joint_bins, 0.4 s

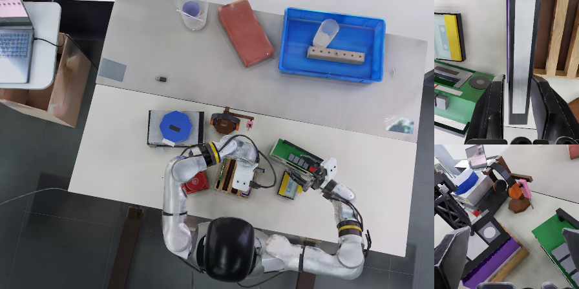R joints -59 -110 84 -12 110 -2 52, 267 -181 183, 51 81 -30, 65 -59 -49, 78. L joints -110 27 -91 23 -18 -42 -71, 243 -46 144, -10 -18 -98, 15 97 -19, 18. Camera 106 41 1333, 16 2 -99, 14 -99 0

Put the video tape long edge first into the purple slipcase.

128 128 128 128 128 128 128 247 126 119 126 132 128 132 124 15
